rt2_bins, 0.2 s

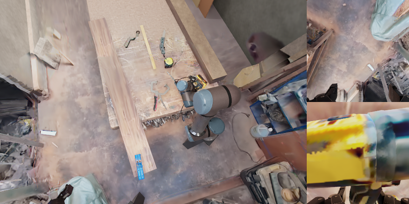R 302 -623 34, -17 -56 -81, 95 -31 1, 55. L 365 477 429, 47 -1 -88, 0 100 -2, 88. Camera 124 68 1397, 24 -25 -94, -71 -70 0

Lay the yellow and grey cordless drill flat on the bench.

0 128 128 127 128 128 128 213 128 128 128 128 128 128 0
